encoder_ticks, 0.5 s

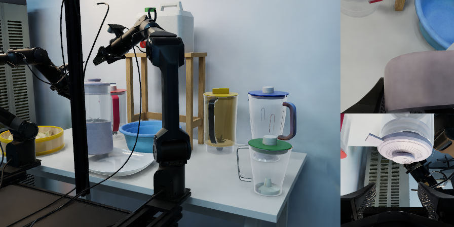R joints 43 95 -102 44 62 -55, 218 104 377, -2 85 -53, -100 -3 -1, 72. L joints -9 41 -40 -9 51 -2, 201 233 234, 64 -19 -75, -13 -98 14, 17. Camera -817 -725 421, 87 46 -18, 47 -88 -1
2533,3130,882,2549,2757,1422,72,1942,2510,1594,1941,2632,2020,17

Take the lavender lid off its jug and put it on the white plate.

2521,3147,875,2604,2780,1368,72,1908,2524,1588,1996,2553,1988,0
